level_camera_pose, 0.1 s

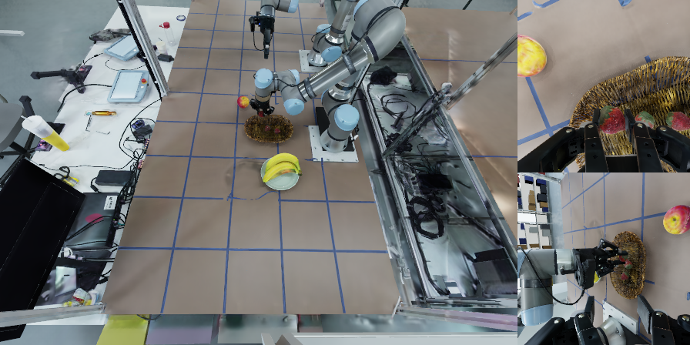R 68 720 1097, -1 58 -82, 0 82 58, 54. L 51 931 888, 1 97 26, 92 9 -38, 33. Camera 1030, 3 88 48, 100 -4 0
R517680524499558418500582558054 L513733472501597526592509462033

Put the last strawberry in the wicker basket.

L512743456500600502587501450000
